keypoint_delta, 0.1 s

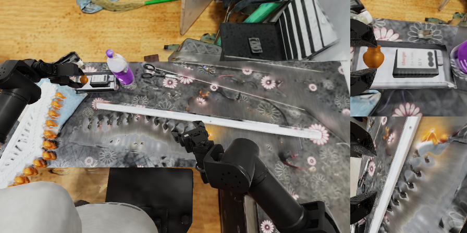R 40 711 156, -19 83 52, -94 0 -35, 67. L -465 821 420, 23 93 30, 4 30 -95, 39. Camera 854, 0 96 26, 100 0 0

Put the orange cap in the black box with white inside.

R500500500504500502496500498 L501503500498489537501512463
